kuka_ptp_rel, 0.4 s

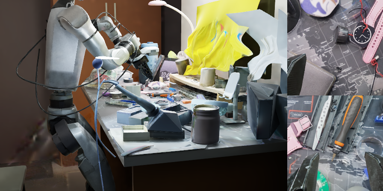R joints -50 4 27 5 91 49 -84, 313 53 92, 53 17 -83, 9 -99 -14, 42. L joints -23 87 -6 -6 -60 65 -31, 288 280 129, 46 -23 -85, -43 -90 2, 74. Camera -53 -1341 273, 23 96 -18, 97 -24 -1

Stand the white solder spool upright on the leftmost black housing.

R: PTP_REL {A1 -1.41, A2 -11.76, A3 25.34, A4 -20.70, A5 16.52, A6 -5.97, A7 -4.01}
R: GRIP(63.5)
L: GRIP(75.3)
